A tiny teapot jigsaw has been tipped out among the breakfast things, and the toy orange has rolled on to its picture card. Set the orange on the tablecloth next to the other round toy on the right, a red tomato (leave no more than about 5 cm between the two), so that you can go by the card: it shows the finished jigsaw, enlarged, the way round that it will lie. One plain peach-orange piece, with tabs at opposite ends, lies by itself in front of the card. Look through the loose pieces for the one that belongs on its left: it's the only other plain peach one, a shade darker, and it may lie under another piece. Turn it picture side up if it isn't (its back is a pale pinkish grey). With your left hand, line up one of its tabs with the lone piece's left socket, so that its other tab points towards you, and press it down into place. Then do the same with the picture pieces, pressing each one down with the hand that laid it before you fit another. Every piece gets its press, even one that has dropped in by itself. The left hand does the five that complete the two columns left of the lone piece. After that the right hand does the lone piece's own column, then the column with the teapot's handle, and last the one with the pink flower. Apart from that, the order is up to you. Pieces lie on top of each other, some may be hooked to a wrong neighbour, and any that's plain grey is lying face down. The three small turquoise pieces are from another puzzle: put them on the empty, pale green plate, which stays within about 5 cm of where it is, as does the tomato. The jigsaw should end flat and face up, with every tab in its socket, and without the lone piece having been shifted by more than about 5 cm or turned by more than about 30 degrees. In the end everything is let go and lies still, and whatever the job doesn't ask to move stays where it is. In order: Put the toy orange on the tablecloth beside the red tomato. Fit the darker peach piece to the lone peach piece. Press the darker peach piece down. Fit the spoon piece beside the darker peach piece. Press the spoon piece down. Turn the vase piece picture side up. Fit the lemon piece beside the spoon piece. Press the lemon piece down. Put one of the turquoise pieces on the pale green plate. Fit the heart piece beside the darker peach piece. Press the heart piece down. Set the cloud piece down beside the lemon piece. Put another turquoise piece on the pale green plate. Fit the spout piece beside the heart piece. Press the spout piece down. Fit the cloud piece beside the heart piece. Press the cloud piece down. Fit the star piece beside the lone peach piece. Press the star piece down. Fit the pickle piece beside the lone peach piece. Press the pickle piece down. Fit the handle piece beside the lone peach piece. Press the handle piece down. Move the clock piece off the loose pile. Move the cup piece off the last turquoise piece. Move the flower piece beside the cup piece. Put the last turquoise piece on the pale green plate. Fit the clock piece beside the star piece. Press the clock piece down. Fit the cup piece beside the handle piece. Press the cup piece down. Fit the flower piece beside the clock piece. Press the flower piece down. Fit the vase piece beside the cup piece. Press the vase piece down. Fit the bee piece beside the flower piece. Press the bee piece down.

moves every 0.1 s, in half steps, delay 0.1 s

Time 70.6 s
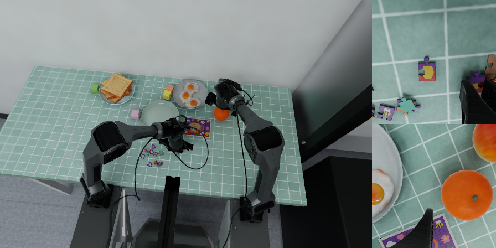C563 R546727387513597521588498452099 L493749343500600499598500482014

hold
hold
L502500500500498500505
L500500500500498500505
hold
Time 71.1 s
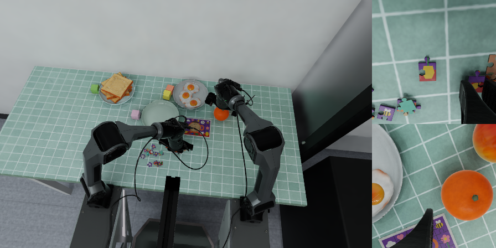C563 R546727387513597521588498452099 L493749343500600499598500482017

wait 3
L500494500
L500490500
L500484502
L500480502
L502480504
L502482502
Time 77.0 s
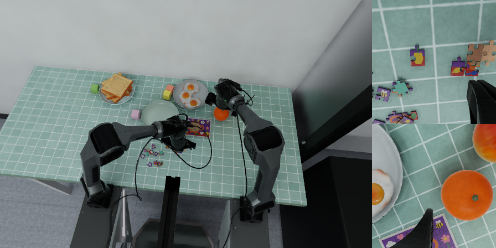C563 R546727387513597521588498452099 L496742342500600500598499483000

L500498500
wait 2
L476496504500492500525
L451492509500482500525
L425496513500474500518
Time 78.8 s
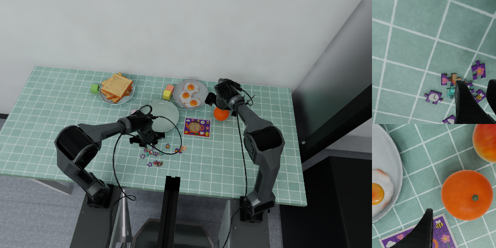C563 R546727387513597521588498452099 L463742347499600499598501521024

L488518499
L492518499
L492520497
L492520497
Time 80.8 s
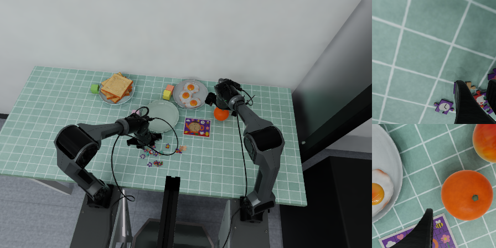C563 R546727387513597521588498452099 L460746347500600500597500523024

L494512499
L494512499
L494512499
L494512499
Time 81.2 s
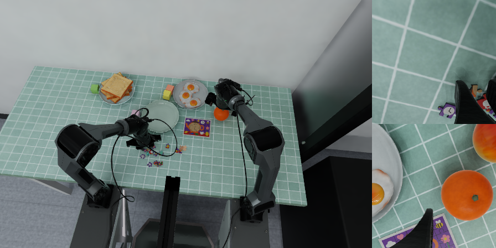C563 R546727387513597521588498452099 L459748346500600500597500523024

L494512501
L496508500
L498504500
hold
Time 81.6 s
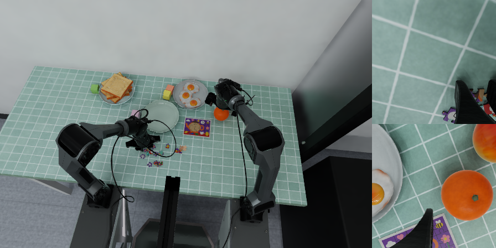C563 R546727387513597521588498452099 L458750346500600499597500523024

hold
L498502500502500500491
L498502502502500500491
L498502500500500500495
L496502496
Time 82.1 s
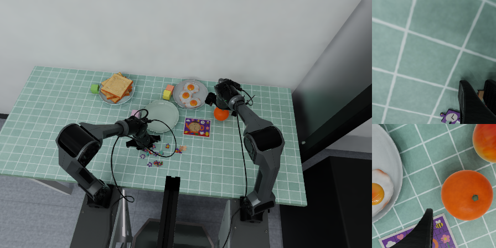C563 R546727387513597521588498452099 L458750347501600501597499523017

L496500498
L496500498
L496498498
L498494498
L498482498
L498470498
L500460498
L504450504
L507458509
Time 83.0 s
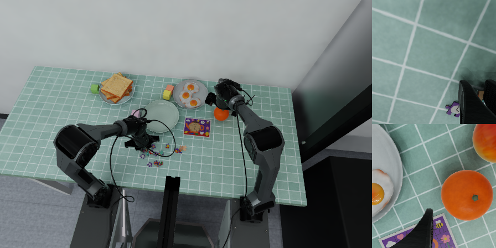C563 R546727387513597521588498452099 L457748345500600498597501523017

L509470509
L509480509
L509482509
L509482509
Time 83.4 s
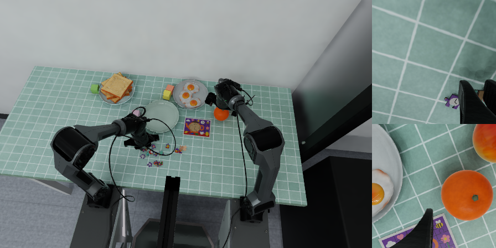C563 R546727387513597521588498452099 L457745345500600498597501523017

L509482509
L507486507
L504492504
L502496502
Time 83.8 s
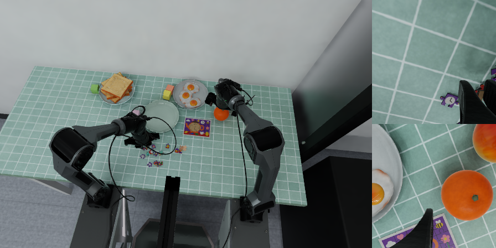C563 R546727387513597521588498452099 L458744346501600500597499523017

hold
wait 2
L489504515500492500500
L482506526500488500500
L479510532500484500500
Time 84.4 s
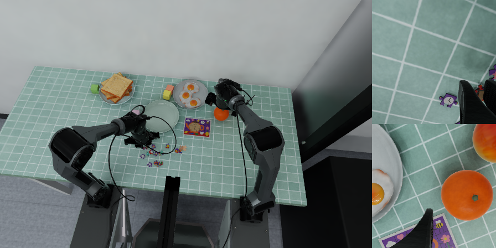C563 R546727387513597521588498452099 L458743347501600500597499524017

L480512526500486500500
L489520513498492502500
L495524507
L498528504
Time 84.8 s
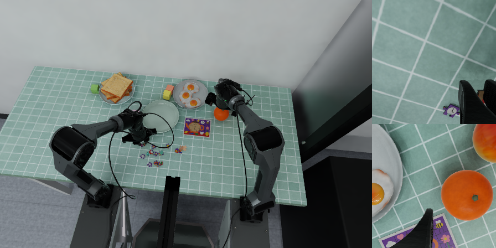C563 R546727387513597521588498452099 L455744350500600500595500531017

L500528504
L498524504
L498526500
L496528498
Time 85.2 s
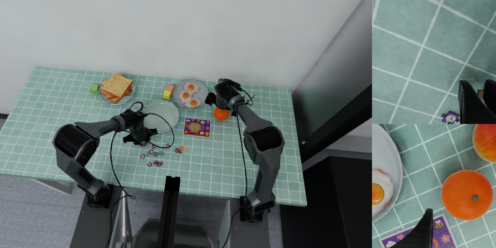C563 R546727387513597521588498452099 L455746351501600500595499531017

L496524496
L496520496
L496516496
L496514496
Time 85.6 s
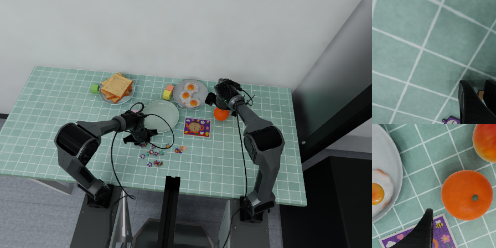C563 R546727387513597521588498452099 L455747351501600500595499531017

L496514496
L496514496
L496510498
L498506498
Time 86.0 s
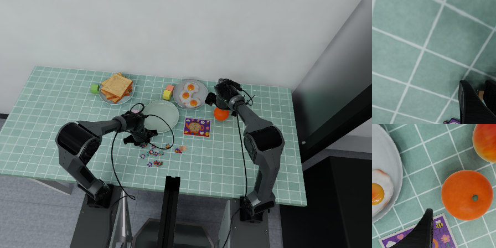C563 R546727387513597521588498452099 L455749351500600500595500531017

hold
hold
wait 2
L500500500500500500508
L500500500500500500508
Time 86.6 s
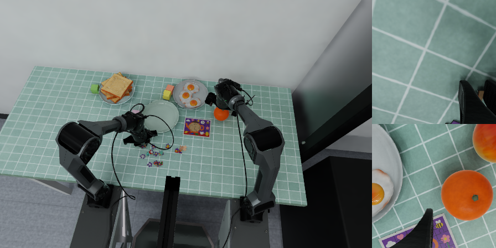C563 R546727387513597521588498452099 L455749351500600500595500532018

L500500500500500500505
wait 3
L500496500
L500492500
L500482500
L500474500
L502464502
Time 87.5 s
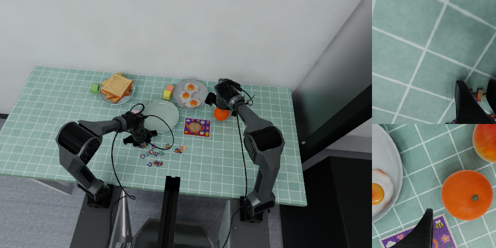C563 R546727387513597521588498452099 L455749351500600499595500532024

L502456504
L502464504
L500476504
L500484502
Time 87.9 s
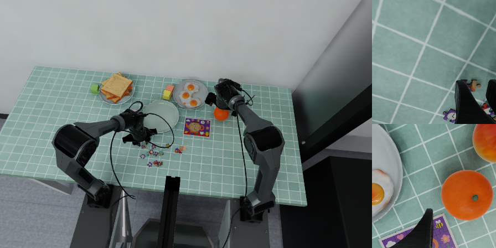C563 R546727387513597521588498452099 L455745351500600499595500531024

L500486504
L500486504
L500486504
L502488504
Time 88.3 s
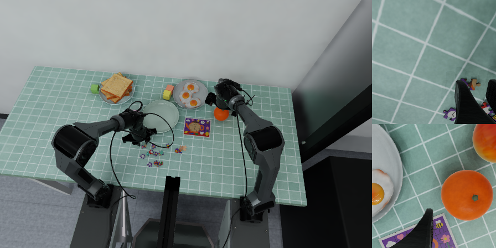C563 R546727387513597521588498452099 L455744351500600499595500531024

L502494502
hold
hold
hold
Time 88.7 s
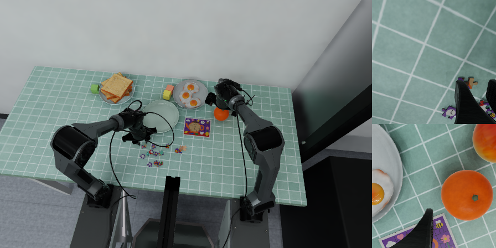C563 R546727387513597521588498452099 L455743351500600500595500531024

L502498498500514500500
L503496494500530500500
L507494489500554500500
L509494487500570500500
L512496483500588500500
L514498479500600500500
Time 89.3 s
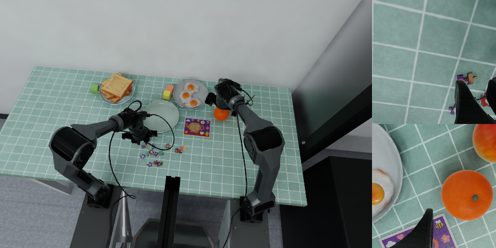C563 R546727387513597521588498452099 L455742351500600500600500504024

L514502477500608500500
L514504475498612502500
L511506473498612502500
L511508473498610502500
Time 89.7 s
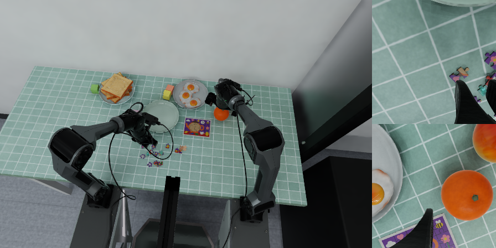C563 R546727387513597521588498452099 L458742349501600501586500448024

L509510473498600502500
L510510475498592502500
L508510479500576502500
L504512481500562502500
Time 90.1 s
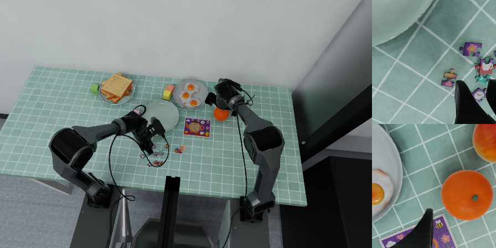C563 R546727387513597521588498452099 L460742346501600500547500412024

L500518482498538502500
L498522482498520500500
L498524484500508500500
L501526486
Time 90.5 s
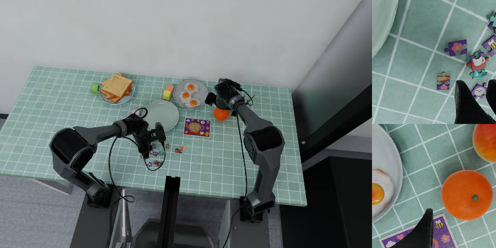C563 R546727387513597521588498452099 L460744344499600499528499404024

L501520492
L501514494
L502512496
L499512494
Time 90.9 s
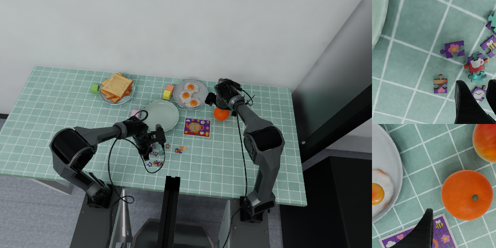C563 R546727387513597521588498452099 L460745343500600500527500404024

L499512494
L500512496
L500510496
L500506498
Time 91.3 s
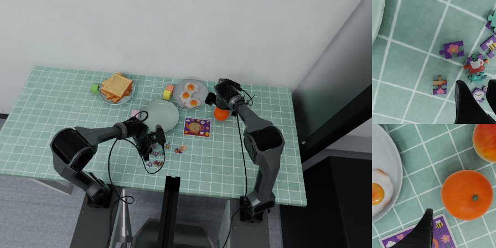C563 R546727387513597521588498452099 L460746343500600500526500404024

hold
hold
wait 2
L500506496
L499512492500498500500
